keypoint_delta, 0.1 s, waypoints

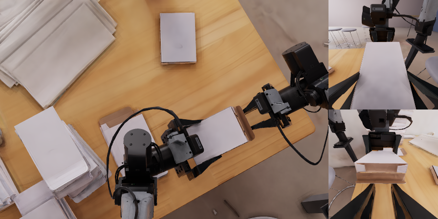R 185 1185 218, -85 36 -39, -42 -1 91, 35. L 96 1182 175, 89 23 39, 40 -2 -91, 87. Camera 1264, 0 98 20, 100 0 0

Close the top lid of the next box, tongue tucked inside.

R507484502496496504500496496 L499502501499500502503500494
